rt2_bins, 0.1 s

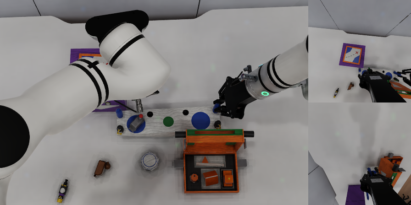R 423 -84 77, 1 42 -91, -100 3 1, 13. L 442 95 132, 17 2 -99, 8 -100 0, 7. Camera 162 78 931, 31 -2 -95, -8 -100 0

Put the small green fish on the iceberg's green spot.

0 128 128 128 128 128 128 255 123 119 125 127 128 127 255
